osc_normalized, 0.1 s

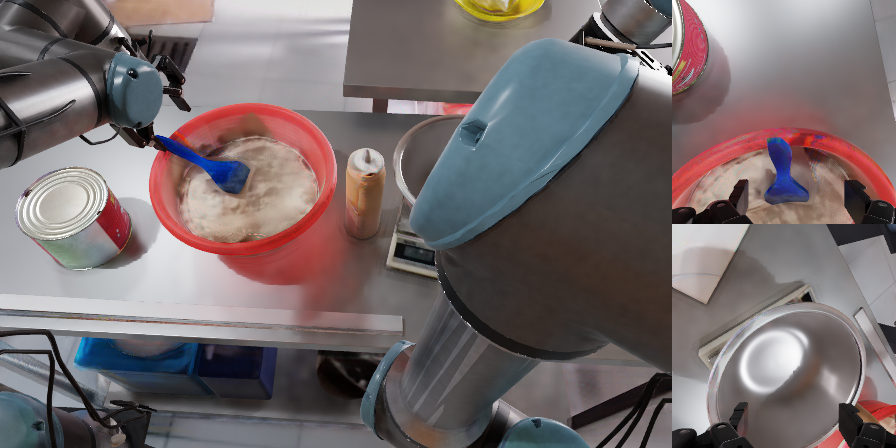R 476 -336 251, -9 43 -90, -71 61 36, 76. L 507 228 183, 12 -21 -97, 92 -33 18, 79. Camera -46 -83 781, 53 3 -85, 5 -100 -1

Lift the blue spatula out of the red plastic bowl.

[-0.034, 0.054, 0.050, -0.014, -0.090, 0.162, -0.73, 0.000, 0.000, 0.000, 0.000, 0.000, 0.000, -0.82]
